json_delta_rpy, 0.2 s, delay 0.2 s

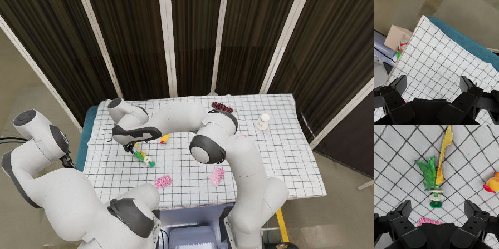R 365 272 129, -16 -17 -97, 71 -70 1, 85. L 210 521 315, 0 0 -100, 84 54 0, 85. Camera -198 30 1210, 54 -1 -84, -3 -100 0

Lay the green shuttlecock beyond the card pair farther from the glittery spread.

{}
